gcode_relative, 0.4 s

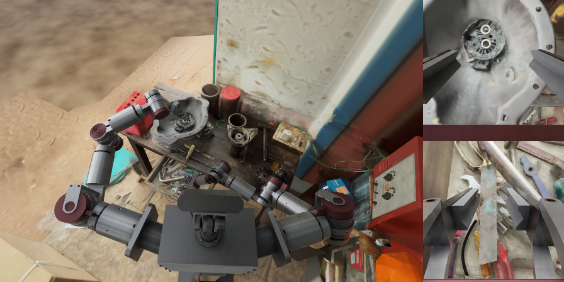R 332 169 -46, 22 53 -82, 92 -38 0, 35. L 616 181 252, 44 -20 -87, -43 -90 0, 82. Camera -188 5 1208, 56 0 -83, 3 -100 2

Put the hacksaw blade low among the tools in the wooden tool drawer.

T1 G91 G1 X0.1 Y0.6 Z-4.5 A0.0 B0.0 C0.0 S35.0
T2 G91 G1 X0.0 Y0.0 Z0.0 A0.0 B0.0 C0.0 S82.2
